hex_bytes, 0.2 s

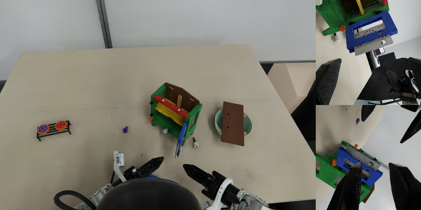R 98 530 215, -71 28 65, -49 -85 -17, 31. L 9 551 243, 78 -3 63, 19 -94 -28, 81. Camera 671, 2 78 63, 100 -2 0

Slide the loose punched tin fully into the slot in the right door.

7E87E68F77A77DF9B8A128417F67807F17D79CB002
